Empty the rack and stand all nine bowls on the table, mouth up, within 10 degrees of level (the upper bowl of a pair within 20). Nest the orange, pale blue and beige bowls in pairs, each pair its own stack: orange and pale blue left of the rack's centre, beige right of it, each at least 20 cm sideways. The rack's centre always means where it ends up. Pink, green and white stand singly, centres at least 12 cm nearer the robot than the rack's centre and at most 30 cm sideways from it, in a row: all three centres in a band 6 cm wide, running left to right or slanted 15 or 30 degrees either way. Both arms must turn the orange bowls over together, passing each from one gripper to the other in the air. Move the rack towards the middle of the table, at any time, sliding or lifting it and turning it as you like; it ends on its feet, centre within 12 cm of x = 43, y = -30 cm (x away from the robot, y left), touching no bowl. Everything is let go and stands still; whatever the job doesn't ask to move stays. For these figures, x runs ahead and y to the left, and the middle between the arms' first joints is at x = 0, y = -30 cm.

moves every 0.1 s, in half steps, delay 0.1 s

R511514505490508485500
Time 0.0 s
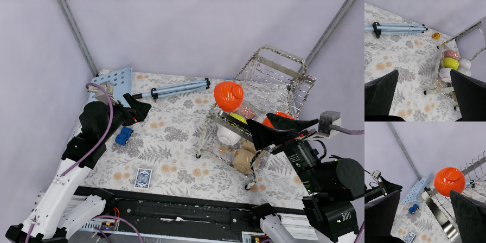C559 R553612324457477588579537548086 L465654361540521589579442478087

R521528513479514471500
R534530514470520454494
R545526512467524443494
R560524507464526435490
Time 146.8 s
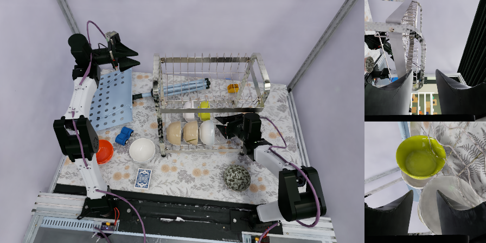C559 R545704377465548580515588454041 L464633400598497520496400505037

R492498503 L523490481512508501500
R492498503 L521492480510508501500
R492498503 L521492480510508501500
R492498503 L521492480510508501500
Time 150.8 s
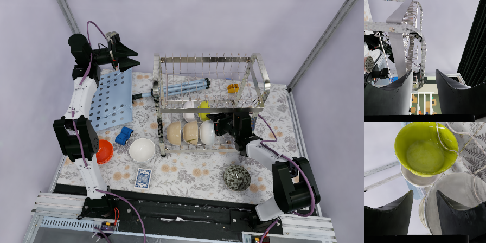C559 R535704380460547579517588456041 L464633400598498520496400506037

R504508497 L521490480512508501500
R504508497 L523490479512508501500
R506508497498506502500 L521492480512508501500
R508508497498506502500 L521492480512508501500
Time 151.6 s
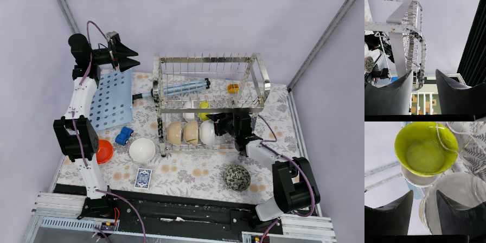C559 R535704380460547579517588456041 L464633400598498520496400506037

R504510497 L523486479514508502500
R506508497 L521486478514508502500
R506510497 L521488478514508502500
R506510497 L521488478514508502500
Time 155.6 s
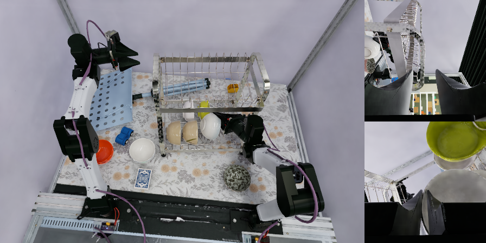C559 R540691379449522583479590463010 L464633400598497520497400504037

R499486496505498505491 L519488480510508501500
R496488498 L519484480512508501500
R498492498 L519484480512508501500
R498494498 L519486480510508501500
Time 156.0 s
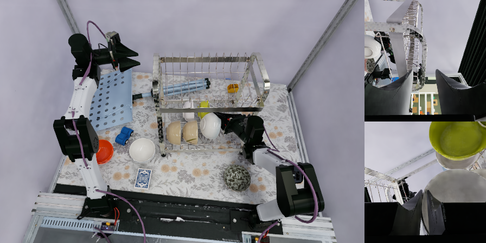C559 R540690379449520584477591464010 L464634400598498520497400505037

R498496498 L519486480510508501500
R498496498 L519486480510508501500
R498496498 L519488480510508501500
R498496498 L519488480510508501500
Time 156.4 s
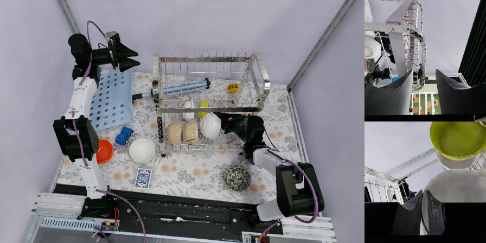C559 R540690379449520584477591465010 L464633400598498520497400504037

R498496498 L519488480508508501500
R498496498 L519488480508508501500
R498496498 L519490480508508501500
R498498498 L519490480508508501500
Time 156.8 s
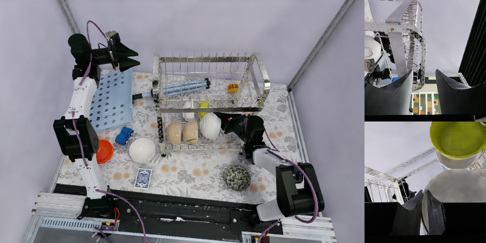C559 R540689379449520583477591465010 L464633400598497520497400504037

L518490482508508501500
L518492482508508501500
L518492482508508501500
L518492482508506501500
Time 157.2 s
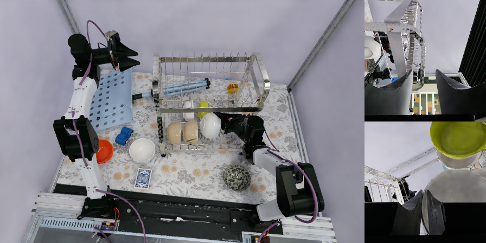C559 R540689378448519583477591465010 L464633400598497520497400503037

L518494482506506503500
L518494482506506503500
L518494482506508501500
L519488480510508501500
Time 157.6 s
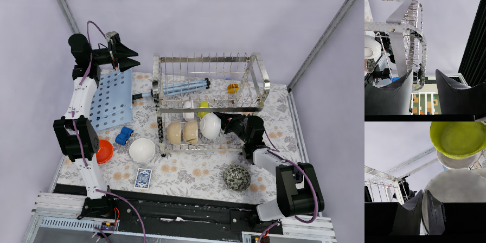C559 R540689378448519583477591465010 L464634400598498520497400505037

L519486480510508501500
L519490480508508501500
L518490482508508501500
L518490482508506501500
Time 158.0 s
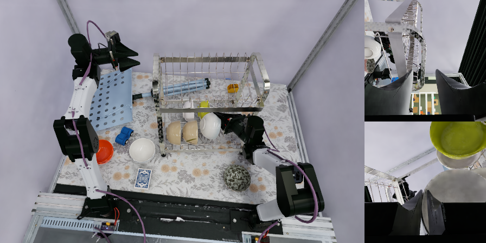C559 R540689378448519583477591465010 L464633400598497520497400504037

L518490482508508501500
L518492482508508501500
R503460508515502508491 L518492482508508501500
R504422519532506518491 L518492482508506501500
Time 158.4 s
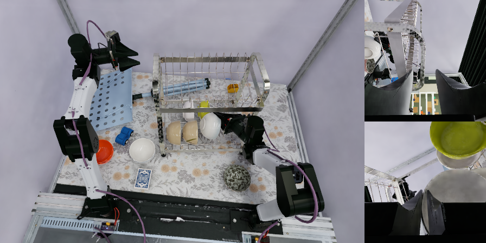C559 R540689378448519583477591465010 L464633400598497520496400503037

R497388522547506524491 L518494482508506503500
R491368521557504527491 L518494482506508503500
R482372512561504528491 L518492482506508501500
R473368503565504528491 L519488480510508501500
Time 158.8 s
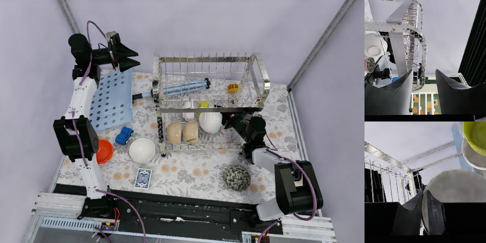C559 R539678380448499585468593481010 L464633400598498520497400505037

R443394471564504520491 L519486480510508501500
R423420442561504510491 L519490480510508501500
R407440410555504499491 L519490480508508501500
R405466389544506485491 L519490480508508501500
